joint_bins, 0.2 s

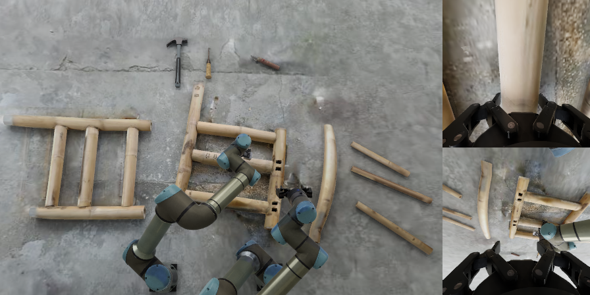R joints 45 -127 110 -96 -69 -41, 381 -330 439, 51 0 -86, -2 100 -1, 88. L joints 48 -47 74 -107 -85 -122, 615 -71 26, -8 19 -98, -98 16 11, 88. Camera 2 3 2158, 31 -1 -95, 0 -100 1

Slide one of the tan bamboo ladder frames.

128 128 128 128 128 128 255 128 128 128 127 128 128 255
